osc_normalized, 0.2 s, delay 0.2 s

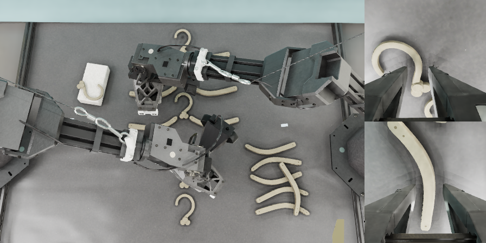R 151 77 19, 0 0 -100, -100 1 0, 26. L -54 -28 19, 0 1 -100, -57 -82 -1, 20. Camera -154 -12 818, 28 1 -96, 2 -100 0

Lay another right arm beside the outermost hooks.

[0.000, 0.000, 0.000, 0.000, 0.000, 0.000, 0.19, 0.009, 0.063, 0.085, -0.020, 0.000, -0.058, 0.33]
